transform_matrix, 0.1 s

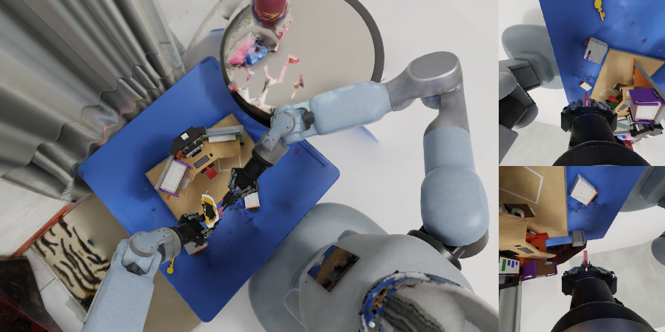R 354 60 205, -6 93 -38, -98 2 19, 6. L 350 93 198, -16 -59 -79, 98 -2 -18, 23. Camera 267 52 1304, 10 -11 -99, -73 -69 0
right matrix: -0.177 -0.983 -0.055 0.354 -0.379 0.016 0.925 0.060 -0.908 0.185 -0.375 0.205; gripper: 0.006
left matrix: -0.088 0.983 -0.160 0.350 0.806 -0.024 -0.592 0.093 -0.586 -0.181 -0.790 0.198; gripper: 0.023

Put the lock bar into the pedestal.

right matrix: -0.177 -0.983 -0.056 0.354 -0.380 0.016 0.925 0.060 -0.908 0.185 -0.377 0.205; gripper: 0.000
left matrix: -0.088 0.985 -0.152 0.358 0.805 -0.020 -0.592 0.120 -0.586 -0.174 -0.791 0.233
